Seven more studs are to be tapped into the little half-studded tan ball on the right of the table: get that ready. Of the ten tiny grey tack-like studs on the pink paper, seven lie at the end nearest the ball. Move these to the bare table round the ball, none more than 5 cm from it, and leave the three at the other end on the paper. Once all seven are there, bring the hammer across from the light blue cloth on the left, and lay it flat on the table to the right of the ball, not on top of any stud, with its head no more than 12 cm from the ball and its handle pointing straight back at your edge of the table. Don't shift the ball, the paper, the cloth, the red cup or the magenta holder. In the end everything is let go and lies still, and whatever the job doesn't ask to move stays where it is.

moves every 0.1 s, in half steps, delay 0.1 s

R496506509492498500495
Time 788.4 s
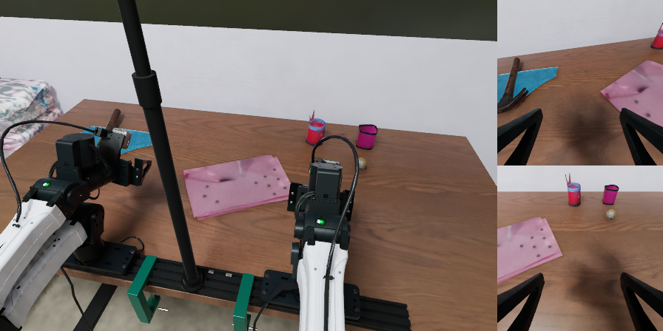C539 R544636389521548585597499476092 L425630418528535590594508468091

R495510520482496503495
R486524543458492507483
R481526563442490509485
R476520583434488509477
R476520591432488509484
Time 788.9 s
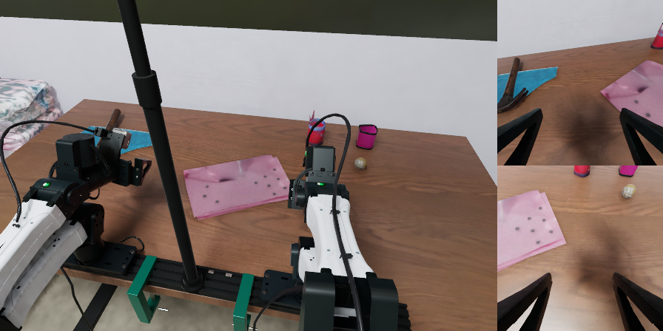C539 R541644395514572568598497483069 L425630418528535590594508468091

R476518599434488509476
R472520600435488511484
R470520599437486512478
R468520601441484511485
R474514585457486511487
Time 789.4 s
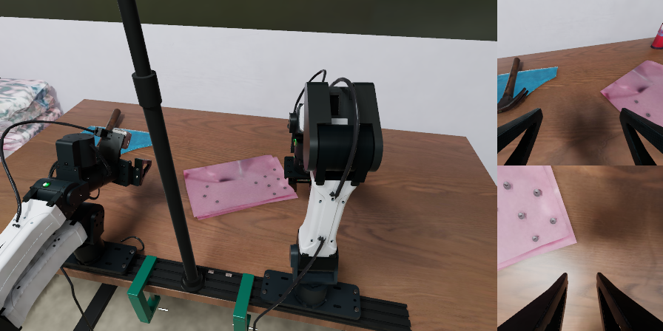C539 R537652413504599511600497493028 L425630418528535590594508468091

R478512568473488509494
R483502539489492505500
R486498526497494503500
R489498515
R491498513
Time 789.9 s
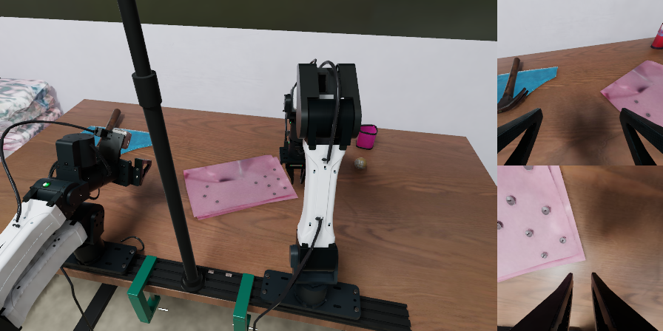C539 R535654420501600499600499497023 L425630418528535590594508468091

R493500512
R492500510
R494500510
R495500505
hold
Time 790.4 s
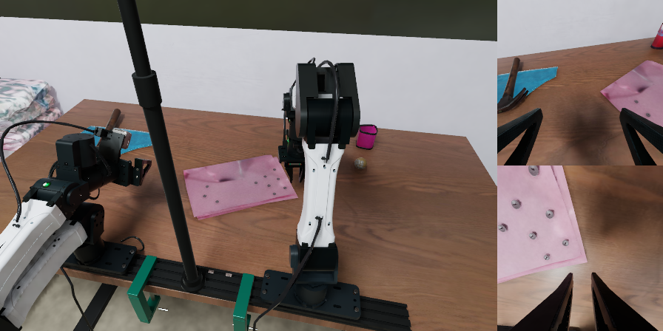C539 R534654421500600499600499498023 L425630418528535590594508468091

hold
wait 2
R491512504500498500500
R482522509500494500500
R470546512500492500500
R464562522502490499500
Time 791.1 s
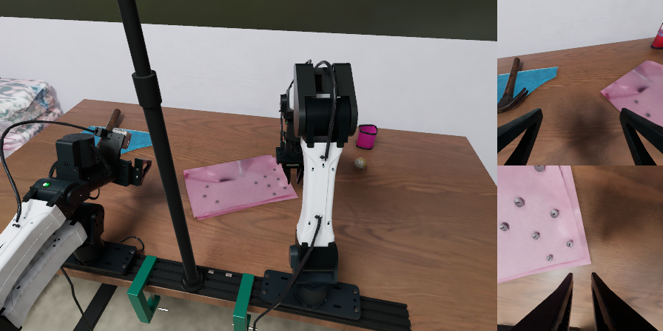C539 R532656422500600498600500500023 L425630418528535590594508468091

R476562510500494500500
R490554494
R501530498
R505516503
R505510505
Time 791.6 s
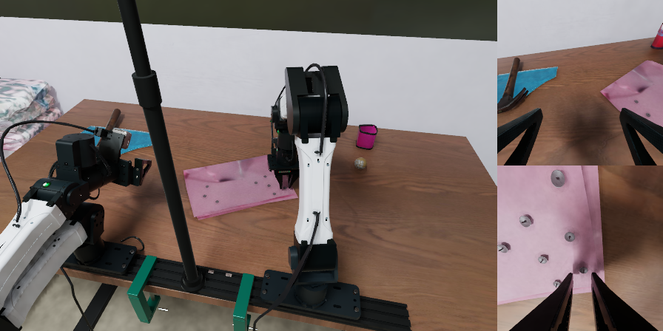C539 R528665425500600498600500505023 L425630418528535590594508468091

R504502507
R503498505
R505500503
R504500501
R504500501
R504500499
R504500499
hold
R503512497496500499500
R505524495492500500500
R503522495492500500495
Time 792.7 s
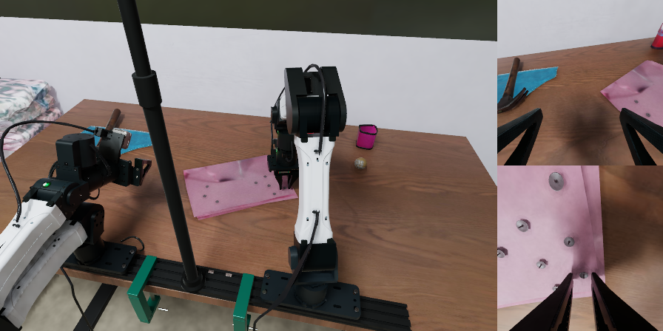C539 R528666426500600497600500505023 L425630418528535590594508468091

R503512497496500499495
R503512495496500501495
R501512496496500501495
R499512496496500501495
R498512494496500501495
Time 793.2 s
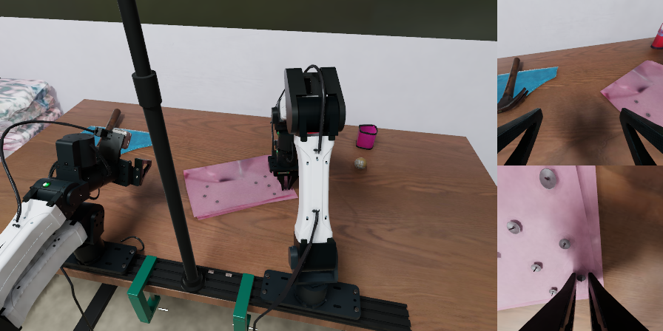C539 R528666426501600497600499505015 L425630418528535590594508468091

R497512495
R497512495
R497512495
R496512493
R497512495
R497508495499500502495
R497504497501500502495
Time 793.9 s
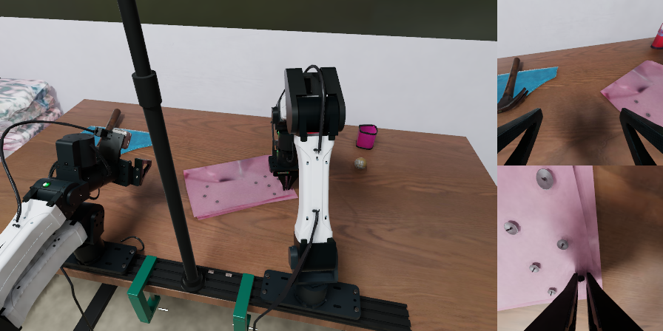C539 R529666426502600496600499504009 L425630418528535590594508468091

R495502497501500502495
R495500497501500502495
R497482505507500502495
R497466513513500503509
R530446513507498502500
R563428513501494502500
R620426533506486500500
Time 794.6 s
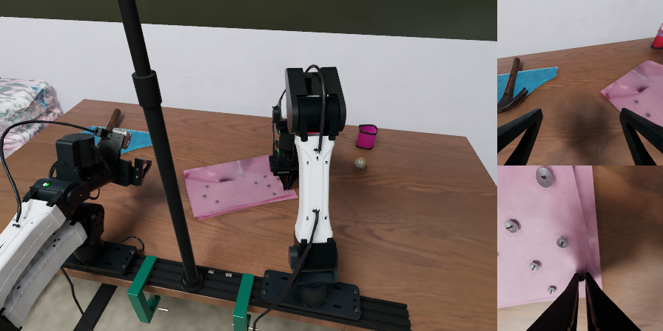C539 R530665426500600494600500504009 L425630418528535590594508468091

R662438553514476498500
R683460552514468496500
R687480545507462494500
R684486541505458495500
R685484543507458494500
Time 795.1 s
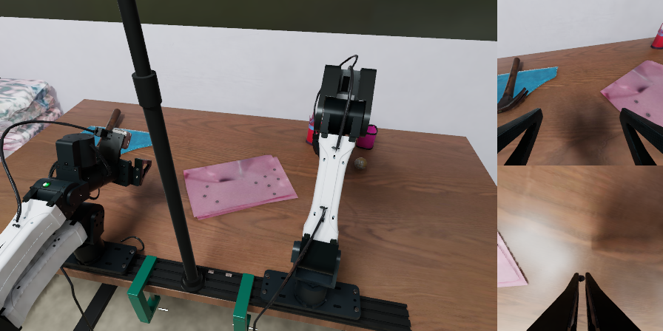C539 R565657435499600499599501511009 L425630418528535590594508468091

R674480542508460492500
R661480539508462492500
R617482530504468493500
R582486522505474495500
R542486512503480495500
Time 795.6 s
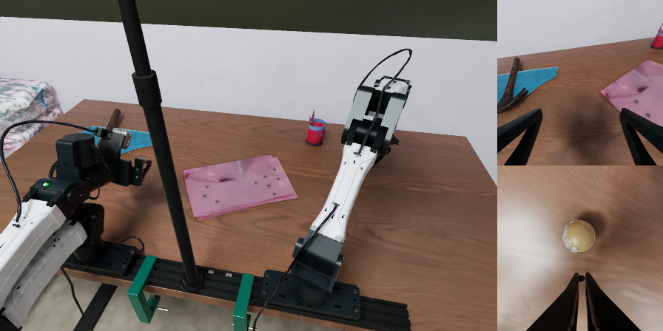C539 R599657442500600501596500528009 L425630418528535590594508468091

R518484508505486495500
R507482502503492495500
R504482501501496498500
R502482499
R505482503
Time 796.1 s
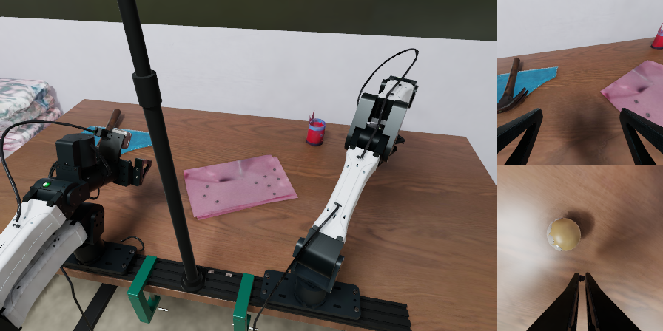C539 R601657443500600502594499533009 L425630418528535590594508468091

R502488501
R502488501
R502488499
R502490499
R502490499
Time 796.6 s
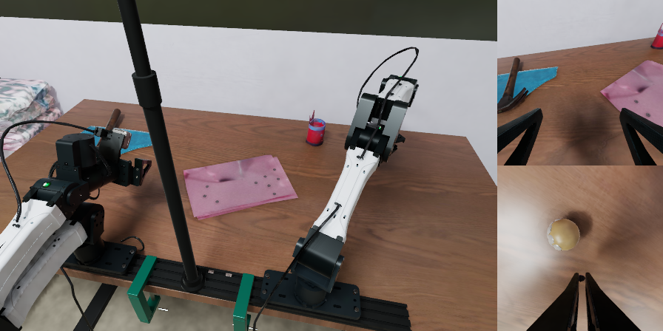C539 R601656444501600502594499534009 L425630418528535590594508468091

R502490499
R502490499
R502490501
R502492501
R502492501
R501492502
R501492502
R501492502
R501492502
R501492502
R501494502
hold
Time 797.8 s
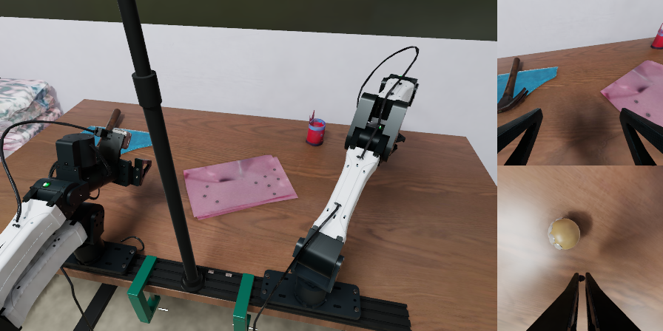C539 R601655444501600502594498534009 L425630418528535590594508468091

hold
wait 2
R497514497
R492528494
R484556488
R479580483
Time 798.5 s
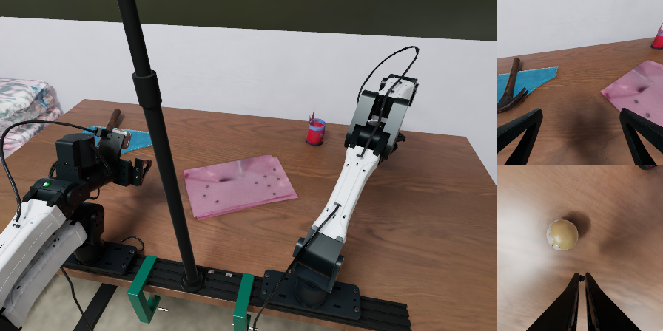C539 R601656444502600505594496534009 L425630418528535590594508468091

R479580483493500504500
R479568483491500504500
R489540499495500503500
R496524509
R499522511
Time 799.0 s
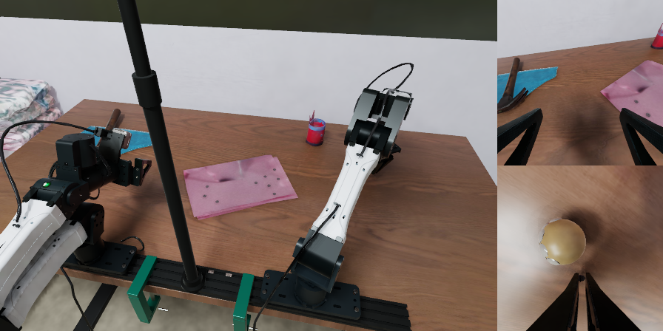C539 R600664443503600505594496534009 L425630418528535590594508468091

R495532505495500503500
R488552493489500507500
R484558488487500507500
R485558489487500507500
R485558489487500507500
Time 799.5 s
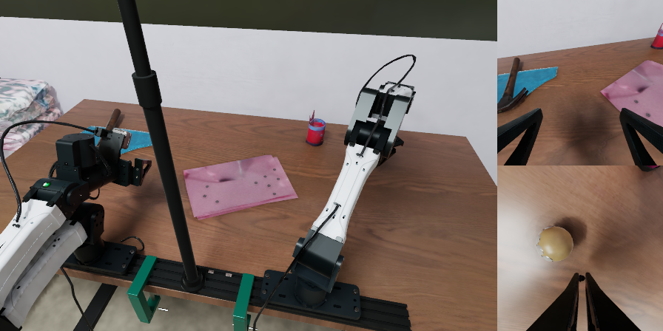C539 R602660445505600508594493534009 L425630418528535590594508468091

R487550491489500507500
R490530494493500504500
R498508499
hold
hold
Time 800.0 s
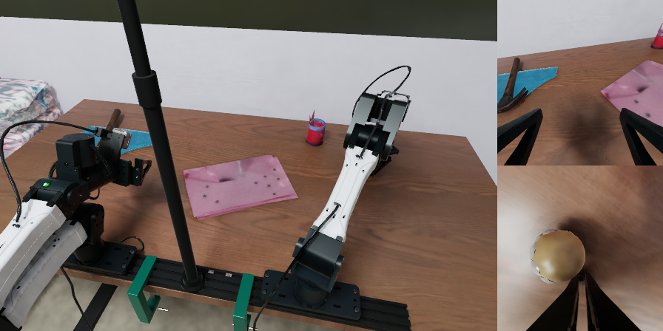C539 R600667444501600502594498534009 L425630418528535590594508468091

hold
hold
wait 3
R500500500500500500514
R500500500500500500506
hold
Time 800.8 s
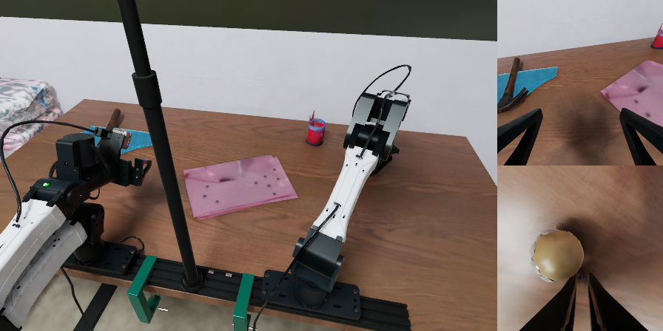C539 R600667444502600503594497534019 L425630418528535590594508468091

hold
hold
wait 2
R503484505
R507468513
R492458508
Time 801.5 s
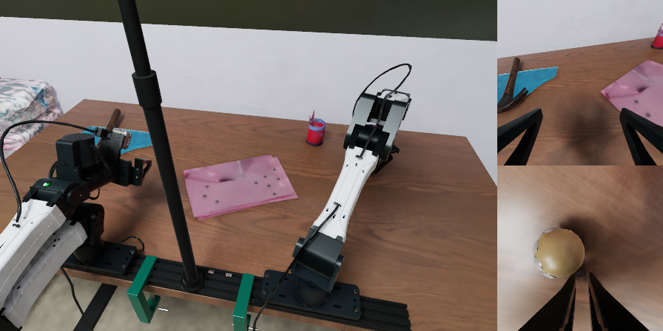C539 R600665444501600502594499534016 L425630418528535590594508468091

R471458501
R415466474501506502507
R370456459502510499507
R337446451506514498500
R324450449508518498500
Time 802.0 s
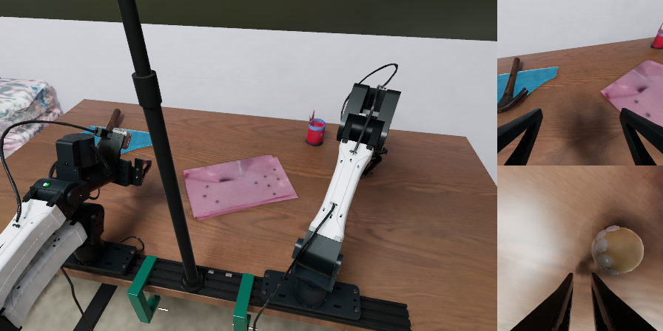C539 R582663438500600497594501533022 L425630418528535590594508468091

R323468445506520498500
R325484440502524501500
R327490439502526501500
R328490441502528501500
R338490447504528501500
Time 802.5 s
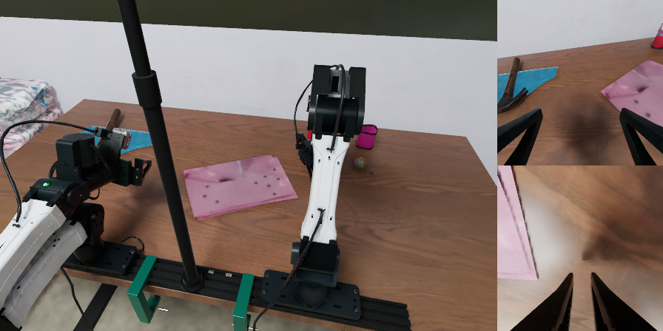C539 R547661428501600496596500528022 L425630418528535590594508468091

R349494452504530501500
R389508461505526503500
R422518469505522503500
R462518481505518503500
R485514489503514503500
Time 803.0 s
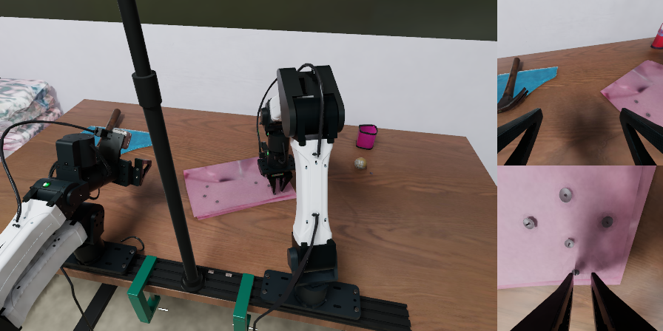C539 R521664421501600497598499520022 L425630418528535590594508468091

R496510493502508501500
R499514488
R498512486
R498510484
R498508486
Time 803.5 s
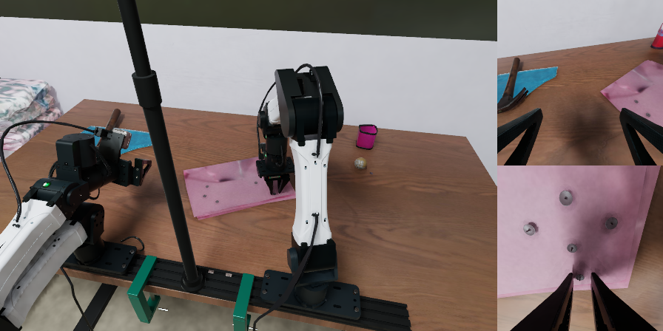C539 R520665421501600499599499515022 L425630418528535590594508468091

R498508486
R498508486
R499504490
R499500496
hold
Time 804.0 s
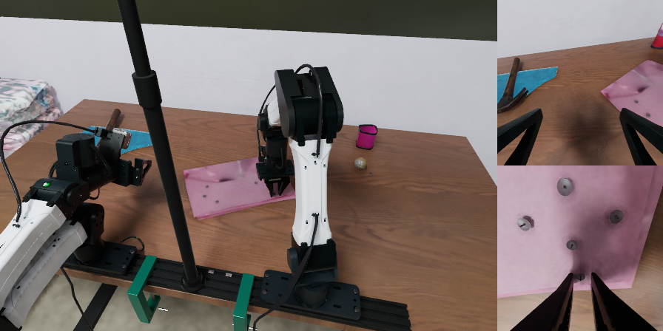C539 R520666420501600498599499515022 L425630418528535590594508468091

hold
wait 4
R497506497498500501500
R497514497494500502500
R497514497494500502495
R497512497494500502495
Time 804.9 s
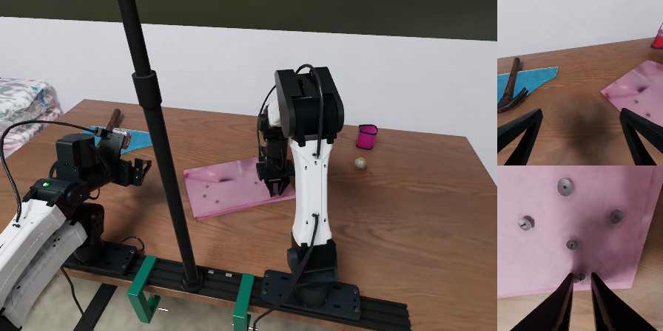C539 R520666420501600499599499515021 L425630418528535590594508468091

R497512497494500502495
R495512497494500502495
R495512497494500502495
R495512497494500502495
R495512497
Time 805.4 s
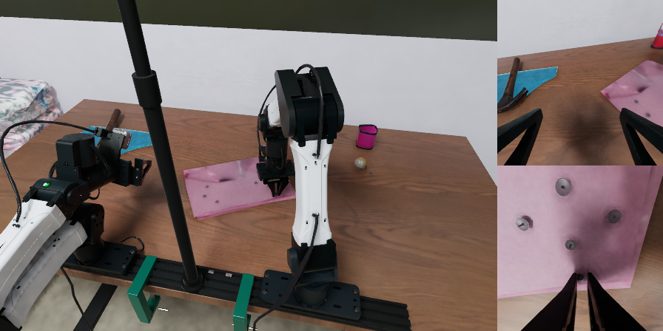C539 R520666420502600499599498515012 L425630418528535590594508468091

R494512500
R493512498
R493512498
R493512498
R494508500497500503495
R494504500499500504495
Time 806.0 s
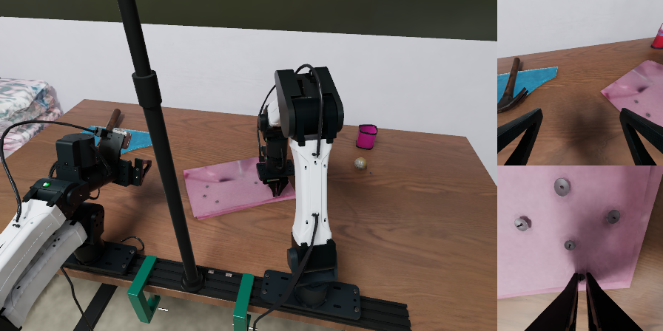C539 R521666420502600498599498515010 L425630418528535590594508468091

R492502500499500504495
R492500502501500504495
R492484508505500505495
R491470515512500505509
R518456514505500505500
R545442513499500502500
R601438538
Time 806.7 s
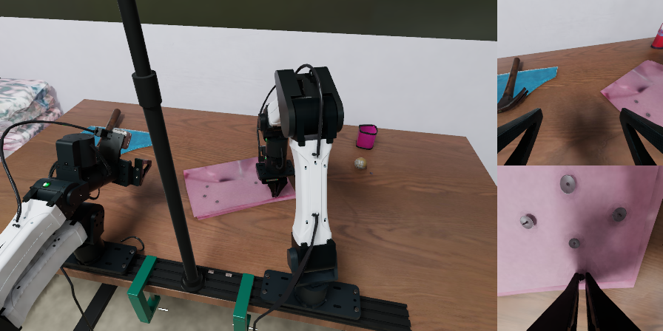C539 R521665417499600492599502514009 L425630418528535590594508468091

R646442570516498498500
R676460574515494496500
R683478562509490494500
R684486558505486495500
R686484557505484495500
